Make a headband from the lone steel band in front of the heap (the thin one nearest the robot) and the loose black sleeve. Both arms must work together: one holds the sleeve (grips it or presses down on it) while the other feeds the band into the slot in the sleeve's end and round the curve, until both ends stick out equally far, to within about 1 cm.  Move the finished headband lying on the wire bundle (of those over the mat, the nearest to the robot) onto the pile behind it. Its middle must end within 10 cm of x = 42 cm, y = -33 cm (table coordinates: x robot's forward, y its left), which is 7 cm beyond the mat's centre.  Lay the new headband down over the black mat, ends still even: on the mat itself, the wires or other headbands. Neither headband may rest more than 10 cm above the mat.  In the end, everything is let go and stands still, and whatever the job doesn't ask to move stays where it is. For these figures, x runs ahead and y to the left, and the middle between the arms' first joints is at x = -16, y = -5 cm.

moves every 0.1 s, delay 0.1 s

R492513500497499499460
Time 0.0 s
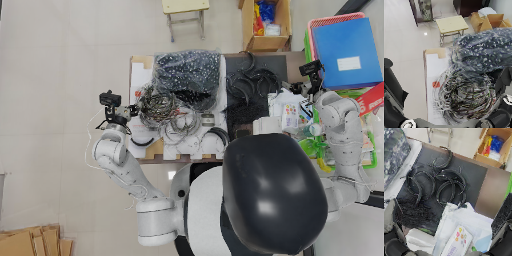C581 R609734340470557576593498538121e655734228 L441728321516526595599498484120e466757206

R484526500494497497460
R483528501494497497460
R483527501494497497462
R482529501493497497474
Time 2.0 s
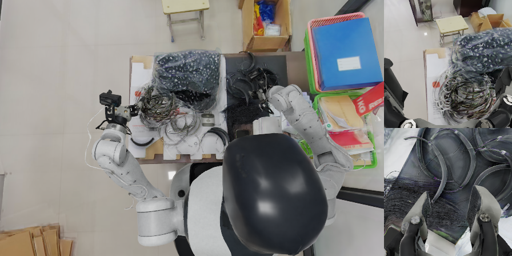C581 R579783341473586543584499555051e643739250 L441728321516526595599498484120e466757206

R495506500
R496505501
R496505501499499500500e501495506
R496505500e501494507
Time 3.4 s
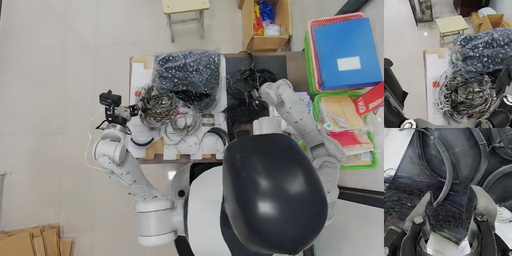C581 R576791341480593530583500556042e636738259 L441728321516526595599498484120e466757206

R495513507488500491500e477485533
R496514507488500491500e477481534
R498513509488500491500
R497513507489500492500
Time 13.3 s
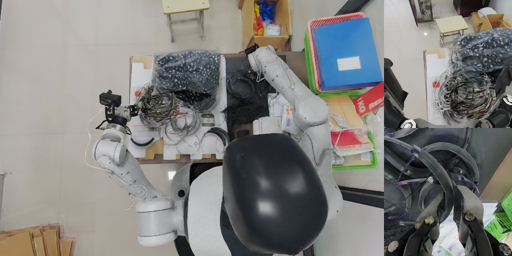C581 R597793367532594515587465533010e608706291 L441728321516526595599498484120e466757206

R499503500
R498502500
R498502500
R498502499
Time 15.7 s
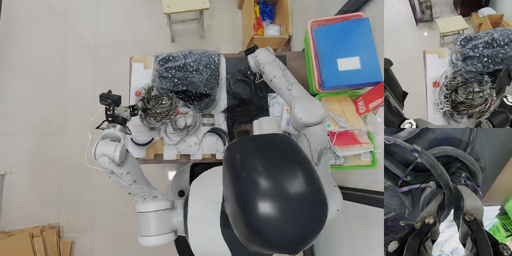C581 R597797367532594515588465533010e606708290 L441728321516526595599498484120e466757206

R500504500
R500504500
R500504500
R500500500
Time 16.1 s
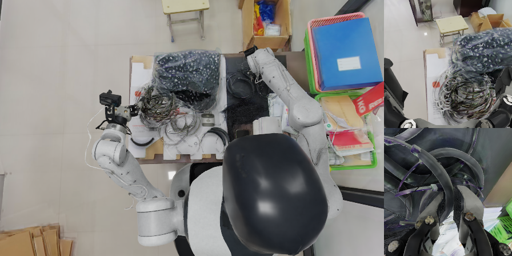C581 R597798367532594515588465533010e605709290 L441728321516526595599498484120e466757206

hold
hold
hold
hold
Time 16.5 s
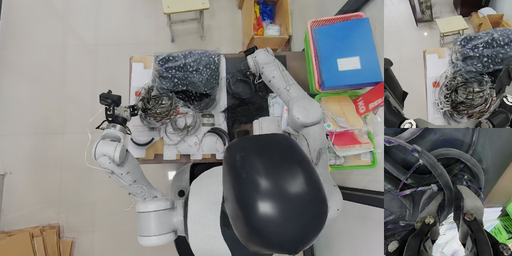C581 R597798367532594515588465533010e605709290 L441728321516526595599498484120e466757206

R500500500500500500521
R500500500500500500521
R501500500500500500516
hold
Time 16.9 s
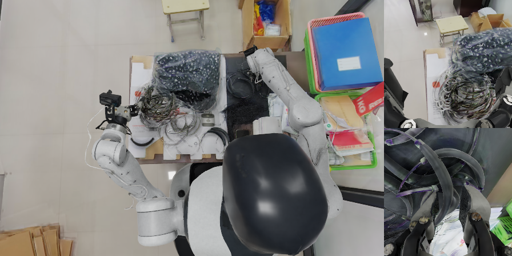C581 R597798367531594515588465533029e605709290 L441728321516526595599498484120e466757206

hold
hold
hold
R497486496500497500500 L500505497498502502460
R492473491501494501500 L501510493496505504460
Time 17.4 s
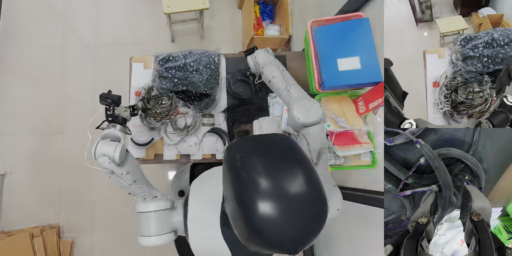C581 R597798366531594515587465534030e606708290 L441729321516527595599499484114e465757206

R490464492501492502500 L500513491495505505460
R494477495501495501500 L498509494496503503472
R493478494501494501493 L499509495496503503484
R489473488500491501493 L500512493495505505494
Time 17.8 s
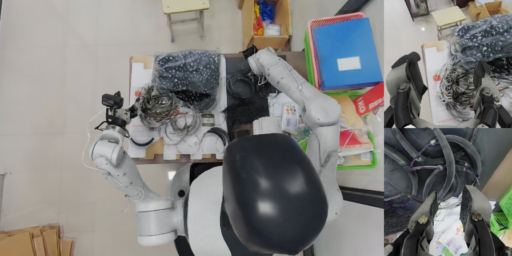C581 R593787363528594518585467541029e616701290 L441732318520533592597503478063e461756203

R487467487501490502495 L500514491495506505500
R492479493501494501500 L499509495497503503500e484494488
R489487489500492502500e510483497 L499511493496504504500e480492485
R482489479499486503500e513482496 L501516490493507506500
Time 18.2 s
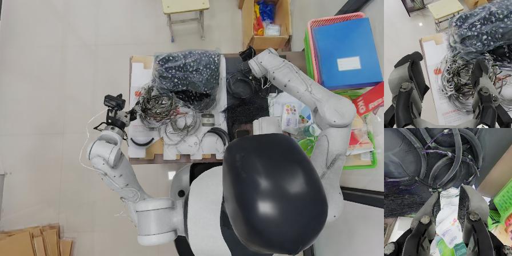C581 R589778358523595521581469551023e623695288 L441736316524539589595507471060e456754200

R486490484500488501500 L499513492494505505500
R485496483500488502500 L500513492495505505500
R480499477499484503500 L501517489493507506500e476486483
R486499482499489502500 L500513492495505504500e476485483
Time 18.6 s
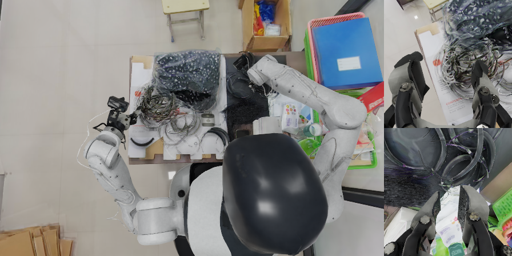C581 R581776350515596523570473566023e628691287 L442741312528548583592512462060e449751196

R485499483499489502500 L500514491495505505500
R480499479499485503500e505491497 L501517489493507506500
R485499483499489502500e502491499 L500513492495505505500
R487499483499489501500 L500513492495505505500e480484489
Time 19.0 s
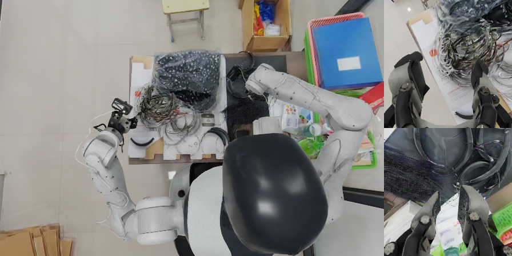C581 R574776341507597523558477578023e631689285 L442747308531556577587516454060e441746192

R481499478499485503500 L501516489493507506500e474479487
R485500483499489502500 L500513491494505505500
R485499483499489502500 L501513491495505504500
R480499478499485503500 L501517488493507506500
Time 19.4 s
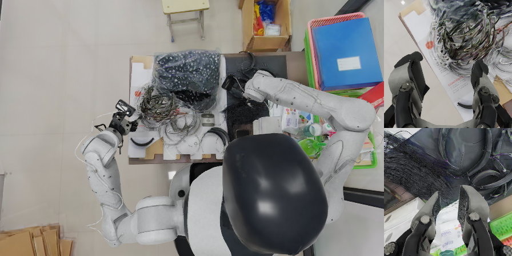C581 R567776333500598522545480587023e632688284 L442752305532564570582518446060e434740188

R485499483499489502500 L500513492495505505500e482482494
R486499484499489502500 L500512492495505505500e480479493
R480499478499485503500 L499518488492507507500
R485500483500489502500 L500513491495505504500
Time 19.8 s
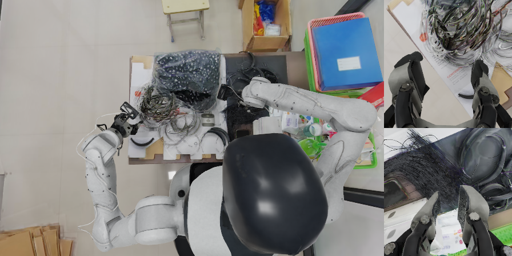C581 R560776325492598519528484595023e633688284 L442757301532571562575520437060e428734187

R485500483500489502500 L501512491495505504500
R479500477499484503500 L501516489493507506500e482478498
R484500482499488502500 L500512492495505505500e481476498
R484500482499489502500e498506501 L499514491495505505500
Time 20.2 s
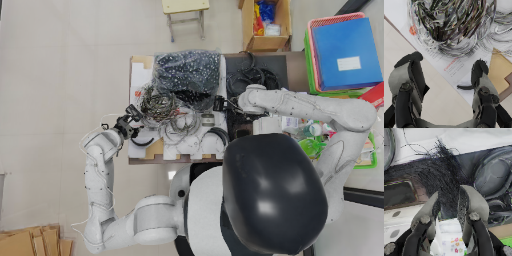C581 R553776317485598516511485598023e632688284 L443762298532578554568520430060e423728186

R479500477498485503500e497508502 L500517488493507506500
R484501481498489502500 L500512491495505504500e487481502
R483502482499489502500 L499512492495505505500e485477503
R478502476499484503500 L499517488493507507500
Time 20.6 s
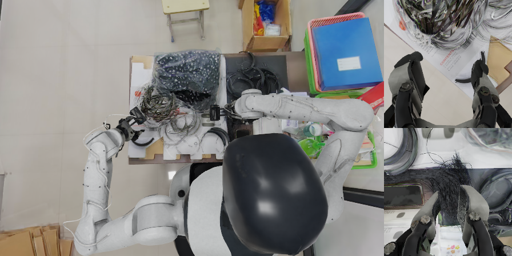C581 R546776309480597511495488599023e631690285 L443767294530584546561520423060e418721187

R483502480499488502500 L500513491495505505500
R484504481498489502500 L500512491495505505500e488480507
R479506476498485502500 L499515490493507506500e485473510
R484505482498489501500 L499513491494506505500
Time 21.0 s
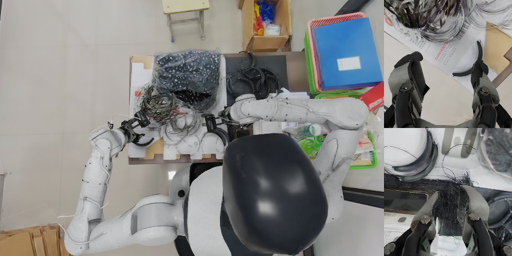C581 R539777301475597505476489597023e628691286 L443773290527589536553518417060e414714189

R484506481498488501500 L499512492495506505500
R480509477498485502500e486513505 L500514490494507506500e489477513
R484508481498489501500e488512504 L500511492496505505500e489475512
R484509482497489501500 L498511491495505505500
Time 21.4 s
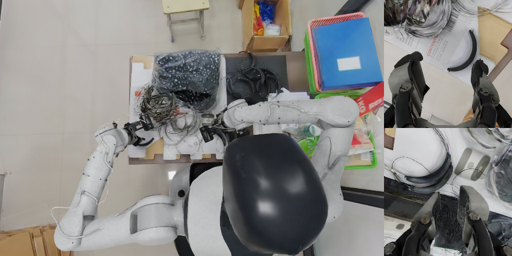C581 R532780292473596497459492591023e623694289 L443778287523593527544515412060e410707194

R480511479497485501500 L500515488493507506500
R484510482498489500500 L499511492495505505500
R484512482498489500500 L500510493496505505500e497494511
R481515478497486500500 L499513491494507506500e498500512
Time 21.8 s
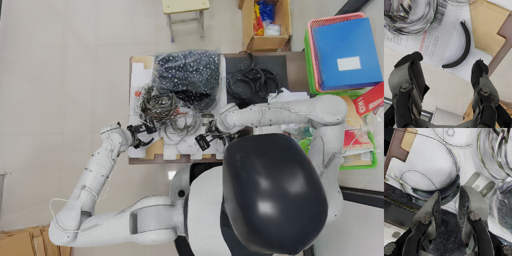C581 R525783284473596489444494583023e616697290 L443783283518597518536511407060e408703198

R484513481497489500500 L499511493495506505500
R485512482498489500500 L500510495496505504500
R484513482498488500500 L500511493496505505500
R484513481498489500500e479515500 L501511493496505505500e501505508
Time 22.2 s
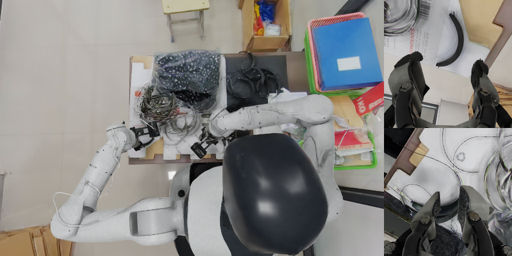C581 R519788276476595480430497571023e608701292 L442788279511599510527506404060e408705202

R491508490499494500500e488510499 L501506496498503502500e499498507
R492506491499495500500 L499504498498502502500
R491506492499494500500 L498505497497502503500
R491506491499494500500 L501506496498503502500
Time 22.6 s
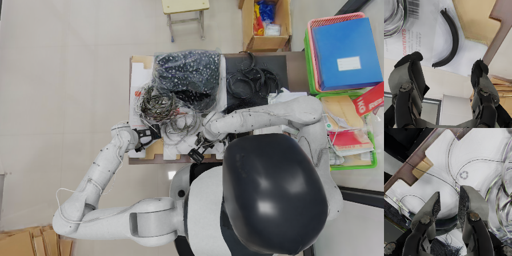C581 R515792271478595476423498564023e602704292 L442791277507600505523503403060e408706204

R493506493499495500500 L501505497498502502500e499496506
R495505494499496500500 L501504497e498494507
R496504495 L499502499499502501500
R496504496500497500500e490493501 L499502499
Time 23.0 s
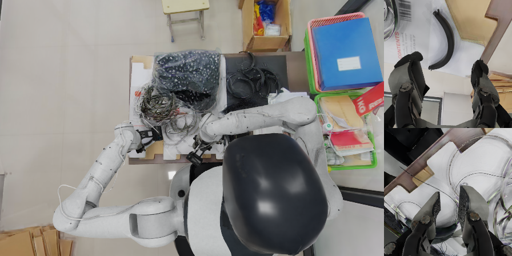C581 R512793268480594473419499559023e598705292 L443793276505600502520501402060e408707205

R496504496500497500500e488492501 L499503499499501501500
R496503500501497500500 L499503498499501502500
R496502499 L500503499e499496505
R498502499 Le498495505
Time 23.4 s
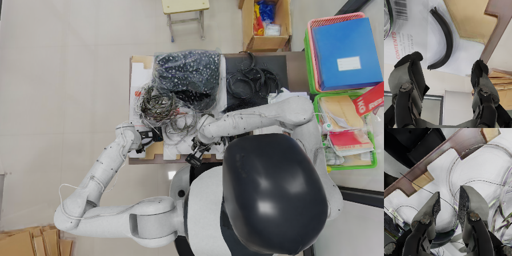C581 R511794267480594472417499556023e595704292 L443794275504600501518500402060e409707206

hold
Re496496500
Re496496501
R500500502
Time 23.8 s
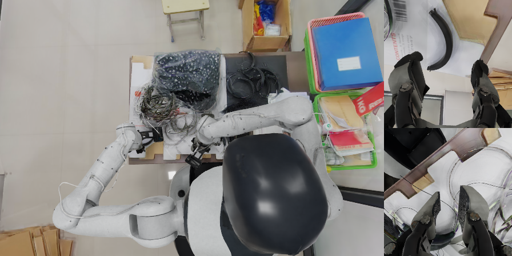C581 R511795266480594471417499555023e595704292 L443794275503600501518500402060e408706207

hold
hold
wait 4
R499502501502500498500 L499502500499502500482
R499505501504500496500 L499504500499504500482
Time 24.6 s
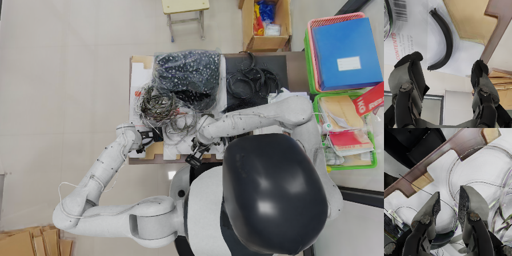C581 R511795266481594472417499555023e594703292 L443794275503600501517500402056e408706207

R500506500506499496500 L499506500500504501489
R501504500504500498500 L500504499
R501503499503500498500 L501505498499502500500e499495504
R501505500505500497500e487493499 L500506499499504500500e499495505
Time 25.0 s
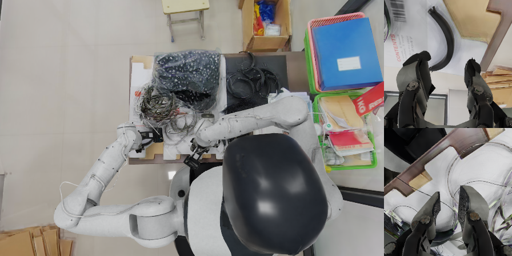C581 R510797267485596478417500556023e590702292 L442796275502600501513500401042e408707207

R500506499506499496500e484494499 L497505500500504501500
R501503499504499497500 L499503500
R500503499503500498500 L500504499500502500500
R501505500505500497500 L499506499500504500500
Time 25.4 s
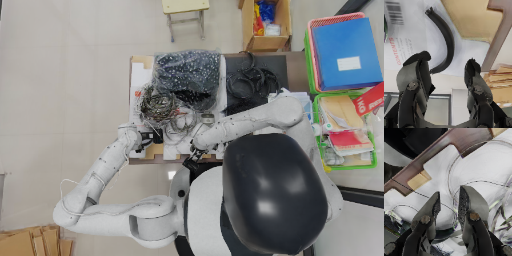C581 R510799267489598485417499556023e586701291 L441797275501600501509501400042e408706209

R500506499505500496500 L499507498499504500500
R500504499503500497500 L500504498e499496505
R500504500503500498500 L501504499499502500500e498494506
R501506500505500497500 L498504501500503501500
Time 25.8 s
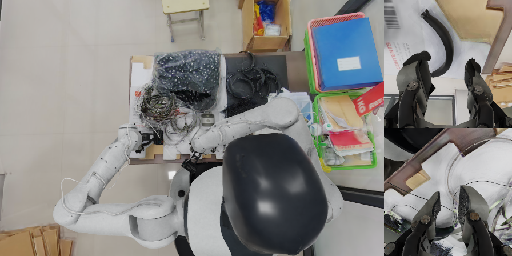C581 R510800267493599491417500556023e582701290 L441800275501600500505500400042e408706209

R501507498505500496500 L499506500500503501500
R500505498503500497500 L500504499
R500505499502500498500 L501504499
R501506499502500498500 L500506499500501500500
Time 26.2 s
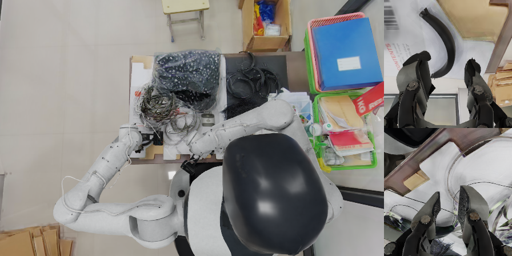C581 R510802267497600497417500556023e578701289 L440801275500600500502500400042e408706210

R501506498503500498500 L501507498499502500500e499497505
R500504499 L501505498e499494506
R500505499e502510499 L499503501
R500506500e503512499 L499505501
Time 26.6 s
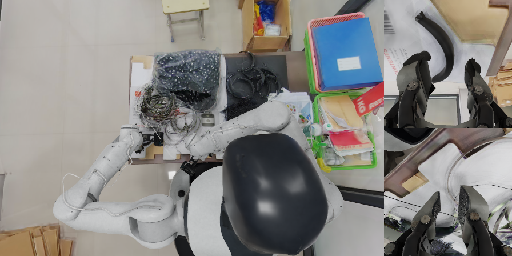C581 R511804267499600500417499556023e576702289 L440803275500600500500500400042e408705212

R501507498 L501506500
R501504500 L501504499
R501505500 L501505498
R501506500 L501506499e499497504
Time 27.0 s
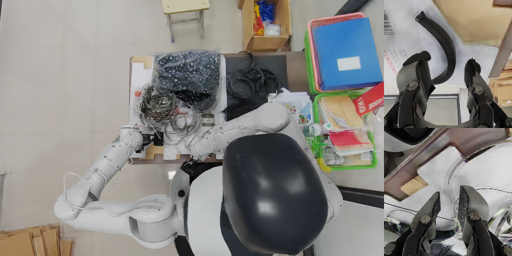C581 R511806267499600500417499556023e576705288 L440805275500600500500500400042e408706212

R501507500 L502507499e499497505
R500505500 L499503500
R500503499e502510498
R500503498e503510498
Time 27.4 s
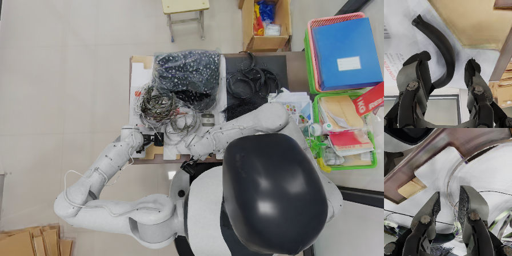C581 R511808267499600500417499556023e576707288 L440807275500600500500500400042e408705214

R500503499
R500503500
R500503500
R501503500 Le499494504
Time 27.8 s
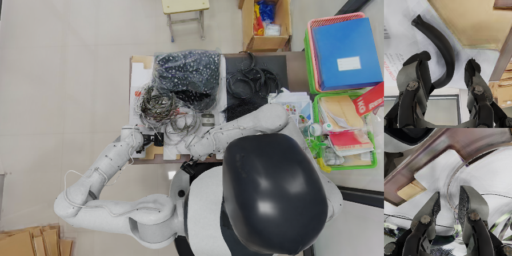C581 R511809267499600500417499556023e577709288 L440807275500600500500500400042e408705214

R501504500 Le498493505
R501504500
R501504499
R500500500 L500500500
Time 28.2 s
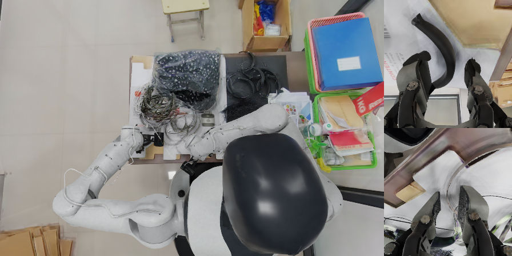C581 R510810267499600500417499556023e577709287 L440807275500600500500500400042e408704215

hold
hold
hold
hold
R500501499500500500478 L500502499500500500460
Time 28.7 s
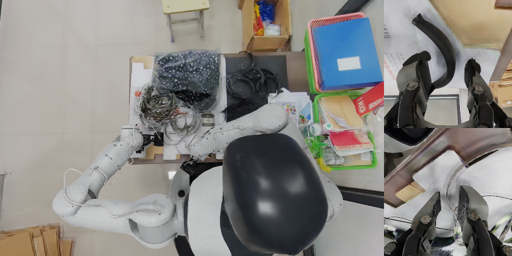C581 R510810267499600500417499556022e577709287 L440807275500600500500500400042e408704215

R501502498501500500478 L500505499500501500460
R501502498501500500490 L500504499500501500472
R501501498 L501503499500500500484
R501501498 L501503498500500500484
